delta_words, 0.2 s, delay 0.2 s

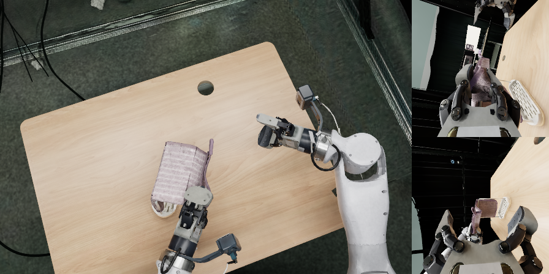R 119 963 378, -93 11 35, 13 99 5, 125. L -4 946 212, 37 -5 93, 26 96 -5, 25. Camera 1156, 0 94 34, 100 0 0

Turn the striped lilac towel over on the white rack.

R right 0 tipaway 0 open 1 L left 9 down 62 away 2 tipaway 5 tipleft 25 close 25
